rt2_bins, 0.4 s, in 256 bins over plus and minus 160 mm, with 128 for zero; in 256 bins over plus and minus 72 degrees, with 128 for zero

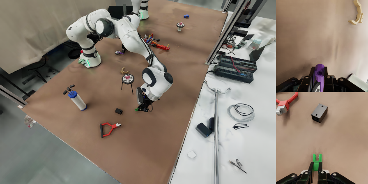R 648 -762 31, -36 -29 -88, -60 80 -2, 13. L 193 -285 37, -8 -71 -70, 7 -70 71, 20. Camera 855 -1124 852, -29 49 -82, 87 49 -2

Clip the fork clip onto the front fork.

0 120 186 157 147 126 177 255 171 168 164 128 129 125 254
